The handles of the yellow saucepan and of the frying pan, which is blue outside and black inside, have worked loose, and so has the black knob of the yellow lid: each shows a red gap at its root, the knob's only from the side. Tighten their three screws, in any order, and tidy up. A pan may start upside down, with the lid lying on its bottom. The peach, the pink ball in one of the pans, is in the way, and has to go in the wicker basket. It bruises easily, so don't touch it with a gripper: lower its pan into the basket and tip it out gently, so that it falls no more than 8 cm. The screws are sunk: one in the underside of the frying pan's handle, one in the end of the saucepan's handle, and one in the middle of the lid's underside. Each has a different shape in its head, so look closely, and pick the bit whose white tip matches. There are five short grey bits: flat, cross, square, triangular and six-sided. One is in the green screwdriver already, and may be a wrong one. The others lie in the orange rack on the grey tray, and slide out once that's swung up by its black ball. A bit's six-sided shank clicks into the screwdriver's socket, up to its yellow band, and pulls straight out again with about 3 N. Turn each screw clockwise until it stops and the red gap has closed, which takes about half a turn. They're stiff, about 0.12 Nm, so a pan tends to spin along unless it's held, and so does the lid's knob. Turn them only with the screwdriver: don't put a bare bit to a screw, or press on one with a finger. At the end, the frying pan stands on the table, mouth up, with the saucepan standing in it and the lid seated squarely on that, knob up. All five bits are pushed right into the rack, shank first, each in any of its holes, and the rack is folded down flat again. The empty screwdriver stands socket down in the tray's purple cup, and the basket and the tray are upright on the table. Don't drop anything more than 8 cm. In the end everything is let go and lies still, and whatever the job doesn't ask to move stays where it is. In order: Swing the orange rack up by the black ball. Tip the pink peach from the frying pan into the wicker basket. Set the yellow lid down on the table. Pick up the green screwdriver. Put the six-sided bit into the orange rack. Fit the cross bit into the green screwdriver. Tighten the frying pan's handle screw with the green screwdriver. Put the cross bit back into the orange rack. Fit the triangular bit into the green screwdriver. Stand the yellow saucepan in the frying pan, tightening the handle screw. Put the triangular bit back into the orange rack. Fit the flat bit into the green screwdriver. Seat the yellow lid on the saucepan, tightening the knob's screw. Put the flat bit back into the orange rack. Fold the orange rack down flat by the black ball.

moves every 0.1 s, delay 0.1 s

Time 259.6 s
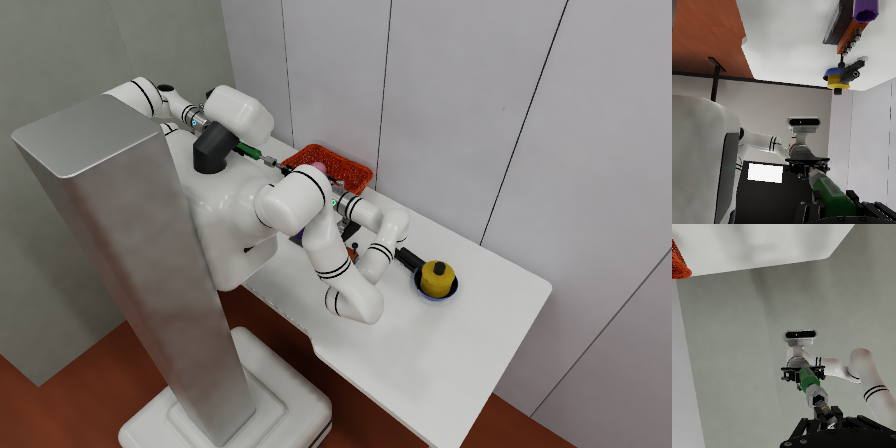C546 R473677467421498561440489421012e512682371 L444678489579512440559510580028e358658492

R519511489495499493490
R511520499491498487490
R506522505490498484490
R504523506490499484490
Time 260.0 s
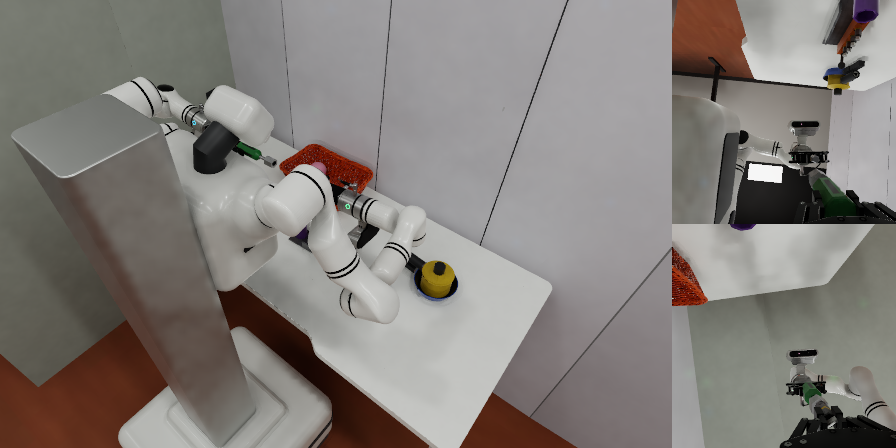C546 R479684466421516559439489422012e519678370 L444678489579512440559510580028e358658492

R503523507491498484490
R503523507491498484490
R503521508491498484490
R504522508490498483490
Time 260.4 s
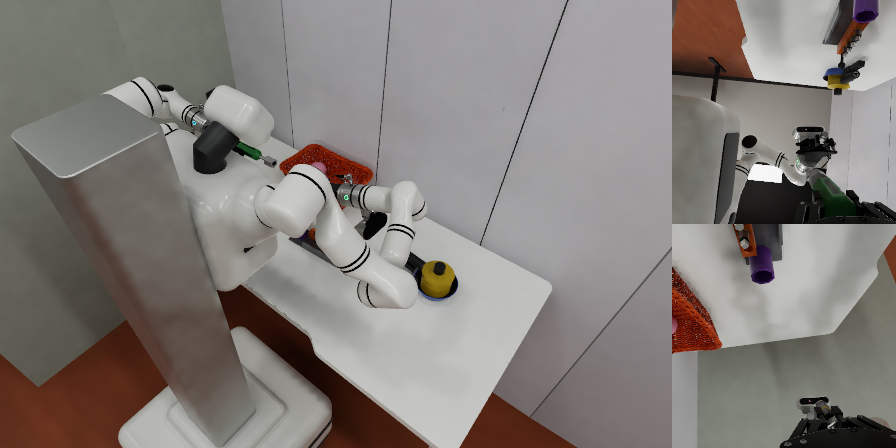C546 R480695469428545552438490422012e529673375 L444678489579512440559510580028e358658492

R504522508491498483490
R504521508492498484490
R504521508491498484490
R503520509491497483490
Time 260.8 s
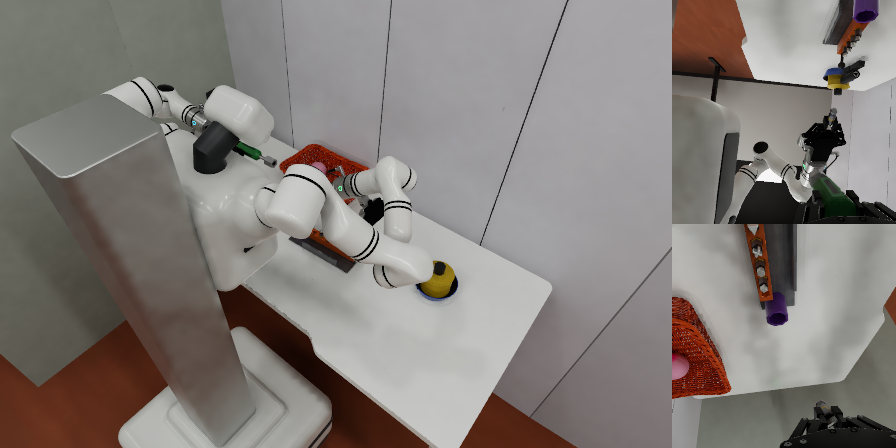C546 R482705472440567543437493423012e535667387 L444678489579512440559510580028e358658492

R503520509491497483490
R503520509491497484490e502489541
R503520509491497485490e497489542
R501520508491498485490
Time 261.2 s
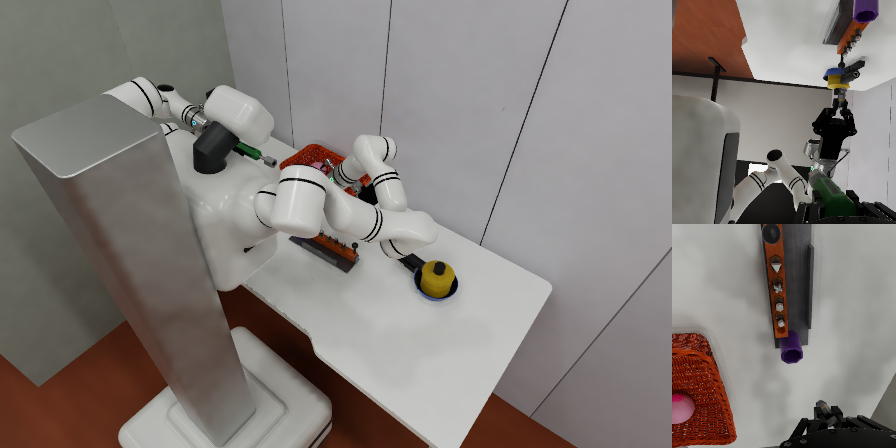C546 R484713475454583532438495422012e537662401 L444678489579512440559510580028e358658492

R502520509491498484490
R501519509490497484490
R500519509490497485490
R500519509491497485490
